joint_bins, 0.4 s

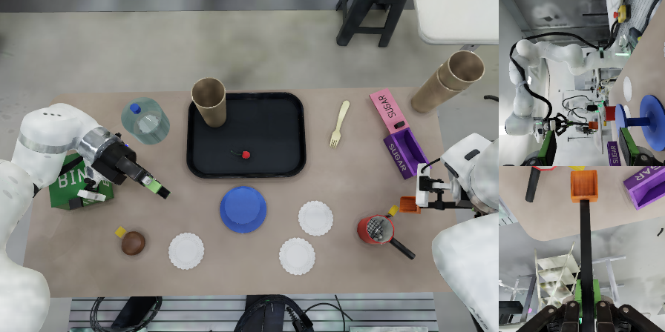R joints 7 -28 1 -134 -26 99 -64, 389 -470 260, -4 -44 -90, 98 -18 4, 14. L joints -17 31 24 -106 -66 56 -121, 436 191 163, -59 -81 0, 0 0 -100, 75. Camera 314 -17 875, 25 1 -97, -1 -100 -1

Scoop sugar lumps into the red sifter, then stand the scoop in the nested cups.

124 179 128 192 103 125 99 0 128 128 128 128 128 128 128 219
